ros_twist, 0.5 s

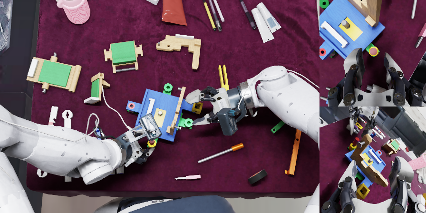R 395 -61 146, -26 94 -21, 75 33 57, 69. L 314 59 78, 31 -56 -77, -86 -50 1, 40. Camera 118 21 1326, 24 0 -97, 2 -100 0

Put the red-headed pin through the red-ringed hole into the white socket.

right_twist: {linear: {x: 0.000, y: 0.000, z: 0.000}, angular: {x: 0.00, y: 0.00, z: 0.00}}
right_gripper: {position: 0.070}
left_twist: {linear: {x: 0.006, y: -0.015, z: -0.019}, angular: {x: 0.00, y: 0.00, z: 0.00}}
left_gripper: {position: 0.039}
